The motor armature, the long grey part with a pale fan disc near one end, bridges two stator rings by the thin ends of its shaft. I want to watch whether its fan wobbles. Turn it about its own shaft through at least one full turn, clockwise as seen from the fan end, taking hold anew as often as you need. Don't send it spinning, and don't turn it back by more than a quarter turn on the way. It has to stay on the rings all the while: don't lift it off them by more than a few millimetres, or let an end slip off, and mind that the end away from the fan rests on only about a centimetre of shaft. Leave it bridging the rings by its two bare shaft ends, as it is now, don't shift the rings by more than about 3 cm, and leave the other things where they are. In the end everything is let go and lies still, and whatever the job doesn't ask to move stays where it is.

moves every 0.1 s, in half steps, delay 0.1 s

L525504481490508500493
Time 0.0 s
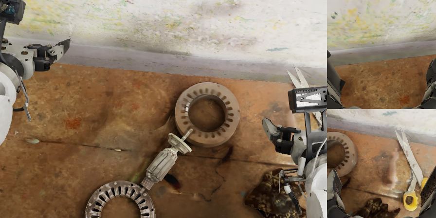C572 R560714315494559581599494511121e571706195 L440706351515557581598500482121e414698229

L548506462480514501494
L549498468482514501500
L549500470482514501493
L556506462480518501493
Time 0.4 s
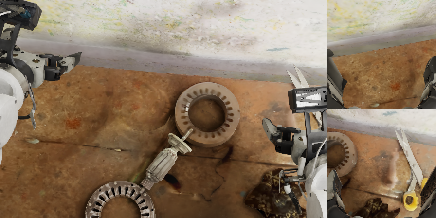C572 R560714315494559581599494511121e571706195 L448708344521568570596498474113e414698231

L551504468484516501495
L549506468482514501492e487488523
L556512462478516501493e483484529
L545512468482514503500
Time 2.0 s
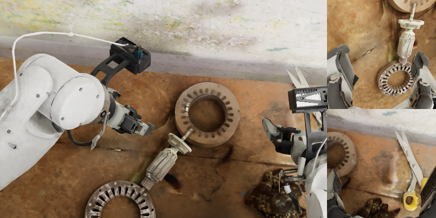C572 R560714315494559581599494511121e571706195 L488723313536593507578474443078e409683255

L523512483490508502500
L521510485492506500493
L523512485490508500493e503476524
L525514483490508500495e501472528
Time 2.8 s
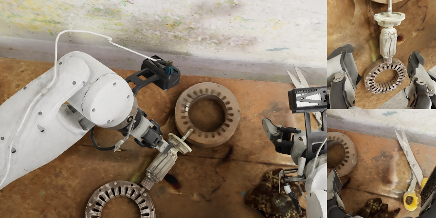C572 R560714315494559581599494511121e571706195 L497727306537593492572466440071e413677262

L504506498496504504500
L506508494
L510504494496502500500
L506502496e495480514
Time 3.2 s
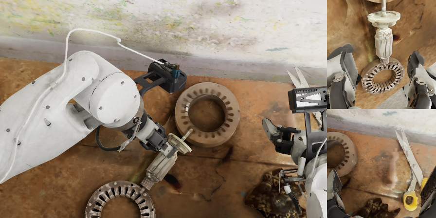C572 R560714315494559581599494511121e571706195 L498729305535593489572466439071e413673264

Le493478512
L494500506
hold
hold
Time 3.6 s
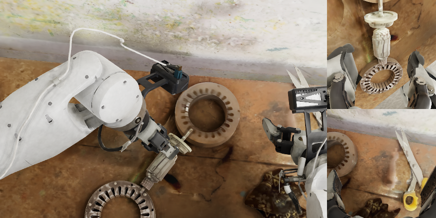C572 R560714315494559581599494511121e571706195 L498729305535593489572466439071e412671266

hold
hold
Le489474513
Le481448527
L490500504e479434531
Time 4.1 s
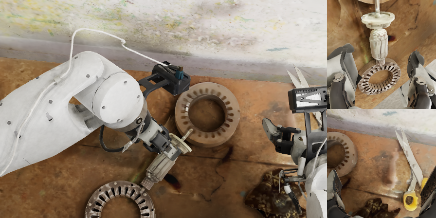C572 R560714315494559581599494511121e571706195 L499729304536593488571465440071e412667268

L492502504e485428531
L494502504e489422530
L492502506e493414532
L488502507e497408530
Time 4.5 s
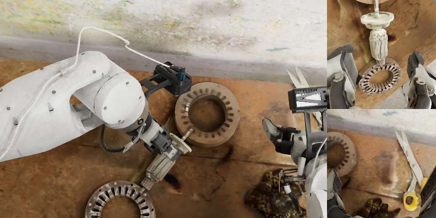C572 R560714315494559581599494511121e571706195 L500728304535593488570465438071e410656273

L486504507e503404528
L486502509e511402526
L488502509e519402523
L490500508e527404519
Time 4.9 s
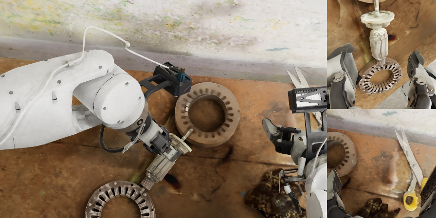C572 R560714315494559581599494511121e571706195 L500729303535593488570465438071e412643277

L488502511e533404515
L489500513e541404512
L487500513502494502500e546408508
L487498515502494502500e552412504
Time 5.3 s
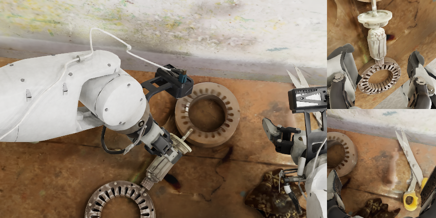C572 R560714315494559581599494511121e571706195 L500729303535593487570465438071e417630279

L489498513e546430500
L489498517
L493498512
L498498508
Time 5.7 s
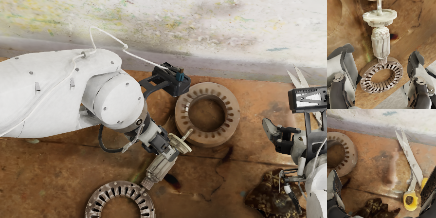C572 R560714315494559581599494511121e571706195 L499729304534593488571466439071e422623280

L498498504
hold
hold
hold
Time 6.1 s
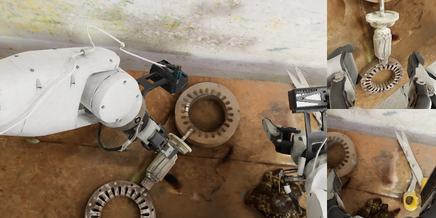C572 R560714315494559581599494511121e571706195 L498729305534593489572466439071e423621280

hold
hold
hold
L505516486511498514500
L509530472519494525500
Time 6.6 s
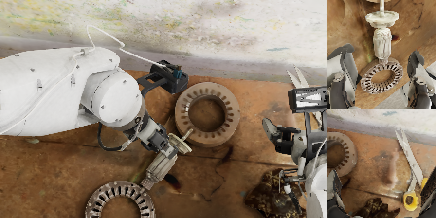C572 R560714315494559581599494511121e571706195 L498730305531595493575471440071e426620280

L512536459519498531495
L507536468517496531495
L505522482511498518500
L503520486511498518500
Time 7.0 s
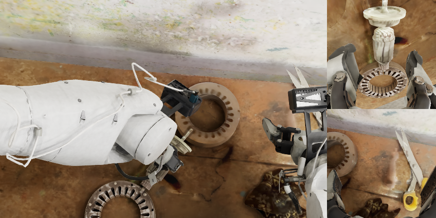C572 R560714315494559581599494511121e571706195 L500736299513599505579493439066e437620280

L498526490515496523500
L505524482511498518500
L500520490511498518495
L498518496511496518495
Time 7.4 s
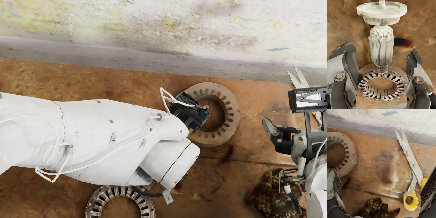C572 R560714315494559581599494511121e571706195 L500740298498599515581510442064e445622279

L502518494511498516500
L498516496509498514500
L498516498511498518500
L496516500513496521500
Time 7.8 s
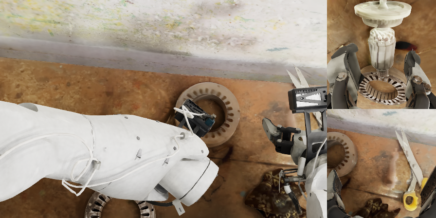C572 R560714315494559581599494511121e571706195 L499743298486596523580524445061e453624277

L498516496513496519500
L500510496506498510500
L500504496
hold
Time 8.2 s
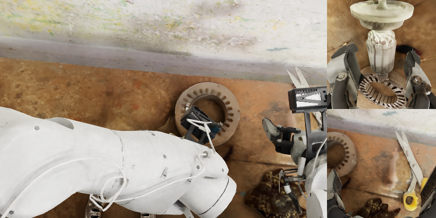C572 R560714315494559581599494511121e571706195 L499745297478594528578534448061e460627276

hold
L498508502
L496512504
L498510502
L500504500500500500469
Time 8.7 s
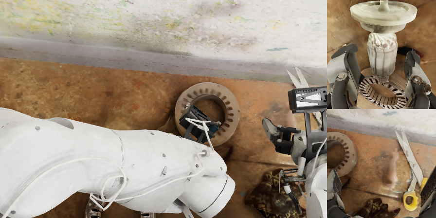C572 R560714315494559581599494511121e571706195 L499746297478594527579534448061e460628276

L500502500500500500469
L500502500500500500480
L500502500500500500493
L500502500500500500493
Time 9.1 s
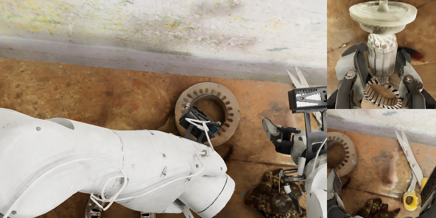C572 R560714315494559581599494511121e571706195 L499747297478594527579534448038e459628276

L500502500500500500493
L500502500496500494490
L502502500489502488490
L502502498483502479504
L502502498479504471500
L502502496477504469490
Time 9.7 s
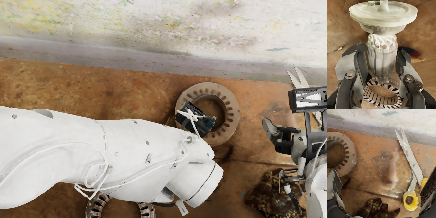C572 R560714315494559581599494511121e571706195 L499747298492598517581517444038e451627278

L500502496477502469490
L500502496477502469504
L500502496475502469500
L500502496475502471490
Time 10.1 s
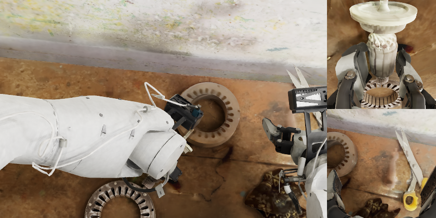C572 R560714315494559581599494511121e571706195 L500746297514599500580488441038e438628281

L498502498477502471490
L498502498477502471504
L498502500477502471500
L500502500477502471490
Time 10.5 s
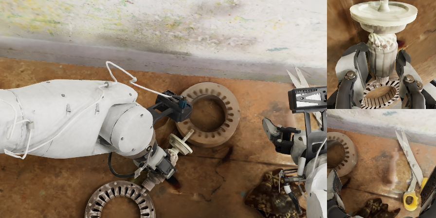C572 R560714315494559581599494511121e571706195 L500746296535592482573462443037e429633281

L500502502477500471490
L500502502477500469504
L500502502477500469500
L500502504481500477500
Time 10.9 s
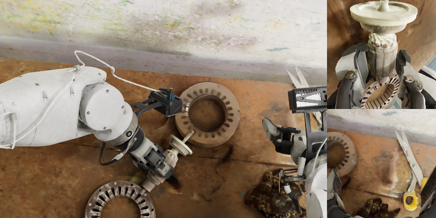C572 R560714315494559581599494511121e571706195 L500746295553578466560438450037e424641280

L500502504487498483500
L500502506494498492516
L498502504498498498516
L500500502500500500512
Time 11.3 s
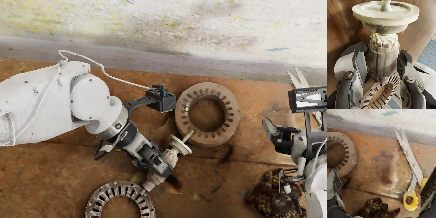C572 R560714315494559581599494511121e571706195 L500746296558572462556431454050e423647279

hold
hold
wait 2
L500500500509498512500
L498502502519496525500
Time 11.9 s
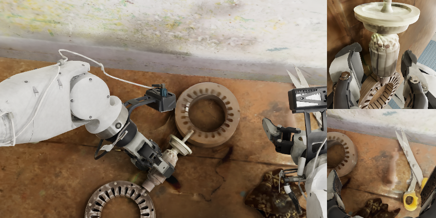C572 R560714315494559581599494511121e571706195 L500747296556575465559434454053e423645279

L498496500523498529506
L498494500523498531505
L500494498523498531500
L500494498523498529500
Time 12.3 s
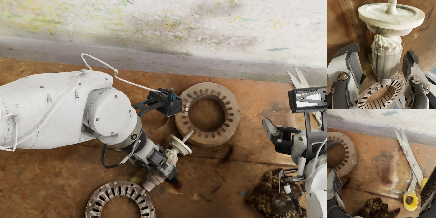C572 R560714315494559581599494511121e571706195 L500747297539590480573457447057e427636281

L498496498523498529500
L498498500523498531500
L500498500523498531500
L500498500523498529500
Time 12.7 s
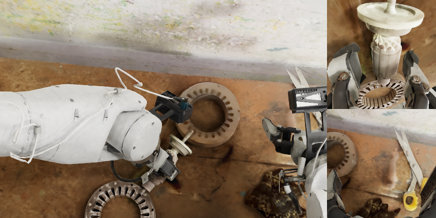C572 R560714315494559581599494511121e571706195 L500747297518598497581484444057e435629281

L500498500523498529500
L500498500523498529500
L500498500523498529500
L500498500523498531500
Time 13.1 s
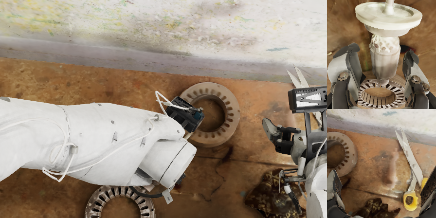C572 R560714315494559581599494511121e571706195 L499747297496599513583511446057e447627279

L500498502523498531500
L500498504523498529500
L500500502513498517500
L500502500504500506500
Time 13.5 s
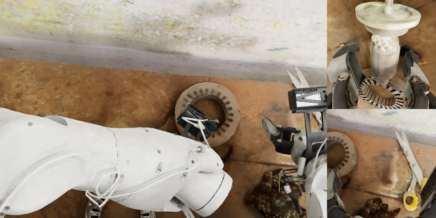C572 R560714315494559581599494511121e571706195 L500747297478594527580533450057e459628276

L496500504
hold
hold
hold
L498500500500500500473
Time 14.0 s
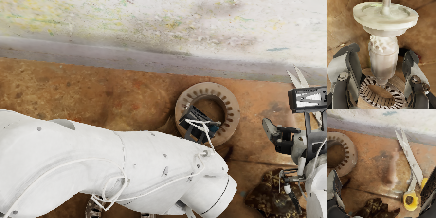C572 R560714315494559581599494511121e571706195 L499747297478593528580534450057e460629276

L498500500500500500473
L498500500500500500483
L500500502500500500494
L500500502500500500494
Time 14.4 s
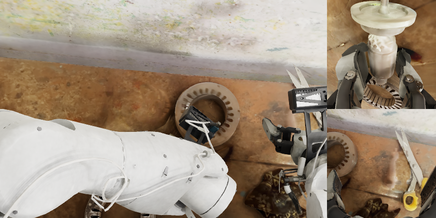C572 R560714315494559581599494511121e571706195 L499747297478594528580534450037e459628276

L498500502500500500494
L500500502494500494504
L500500500489502486500
L500500500485502479500
L502500500479502473500
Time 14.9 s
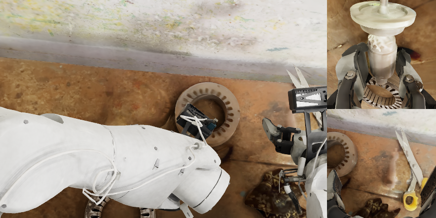C572 R560714315494559581599494511121e571706195 L499747297486597521582523447037e454628277

L502500500477502469500
L502500500477504469500
L500500498477504469500
L500500498477502471500
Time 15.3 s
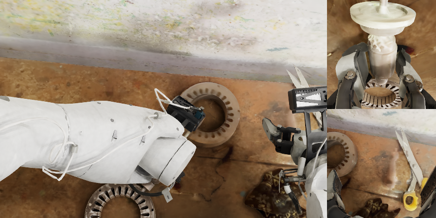C572 R560714315494559581599494511121e571706195 L500747297509600504582495443037e441627280

L500500498477502471500
L502500500477502471500
L502500500477502469500
L502500502477502469500
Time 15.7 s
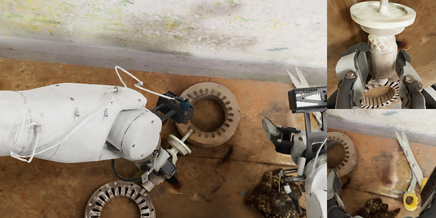C572 R560714315494559581599494511121e571706195 L500746296530595487577468444037e431632281

L500500502477502471500
L502500504477500471500
L502500504477500469500
L502500504479500469500
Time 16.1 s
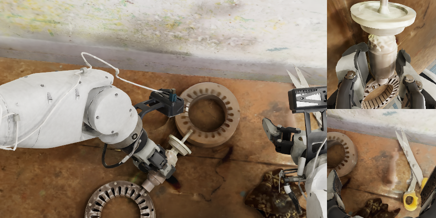C572 R560714315494559581599494511121e571706195 L501746296549582470565443450037e425640280

L502500504483500477500
L502500504487500483500
L502500504494500490517
L502502504498498498517
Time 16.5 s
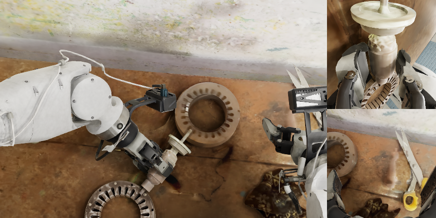C572 R560714315494559581599494511121e571706195 L500746296558572462557431456041e423647279

L502500502500500500512
hold
L504498500
L504498500
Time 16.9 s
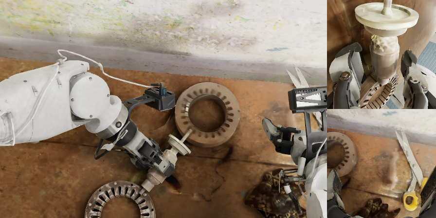C572 R560714315494559581599494511121e571706195 L500746296558572462557431456052e423647279

hold
L500500500511498512500
L500502500519496525500
L498496498523498529506
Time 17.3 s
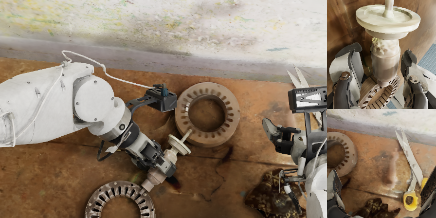C572 R560714315494559581599494511121e571706195 L501747297553579469564439453053e424643280

L498494500523500529506
L500496498523500531500
L500496498523500531500
L500496496523502529500
